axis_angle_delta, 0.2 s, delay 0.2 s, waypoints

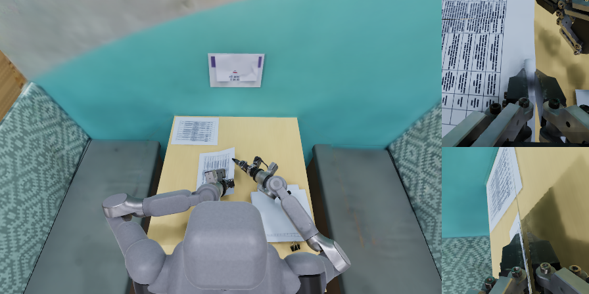R 596 -26 72, 66 66 -35, -1 -46 -89, 9. L 467 -19 89, 61 -32 -72, 1 -91 42, 9. Camera -83 -5 1198, 56 4 -83, 4 -100 -2

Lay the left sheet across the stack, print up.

right position: 0.1 0.0 4.9; rotation: 0.09 -0.99 -0.11 1.1; gripper: 0.0
left position: 0.1 0.0 4.8; rotation: -0.39 -0.86 -0.33 0.8; gripper: 0.0
